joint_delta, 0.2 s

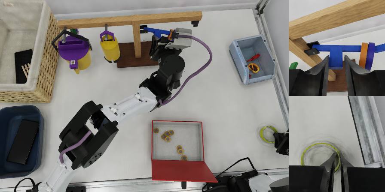R joints -75 78 16 5 -48 -46, 161 -495 20, 80 -18 -57, -22 -98 0, 6. L joints -51 138 100 40 -52 19, 496 -76 180, 100 3 1, 3 -95 -33, 25. Camera 68 -4 811, 33 -1 -94, -7 -100 -1

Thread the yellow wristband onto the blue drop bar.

R503456522432504503494 L500500500500500500475
